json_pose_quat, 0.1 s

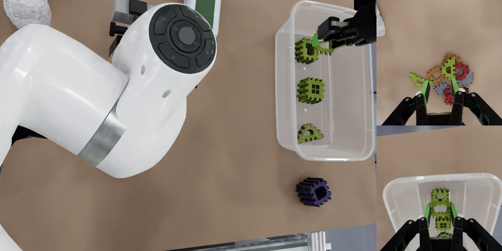R 688 -364 88, 0 -1 -100, -6 -100 1, 47. L 555 100 65, 0 1 -100, -5 -100 -1, 53. Camera 446 214 721, 8 -36 -93, -2 -93 36
{"right": {"position": [0.688, -0.364, 0.088], "rotation": [0.004, 1.000, -0.030, -0.002], "gripper": 0.047}, "left": {"position": [0.555, 0.100, 0.065], "rotation": [0.005, -1.000, 0.023, 0.002], "gripper": 0.053}}

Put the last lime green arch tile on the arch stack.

{"right": {"gripper": 0.006}, "left": {"position": [0.548, 0.118, 0.068], "rotation": [0.000, -1.000, -0.027, 0.002]}}
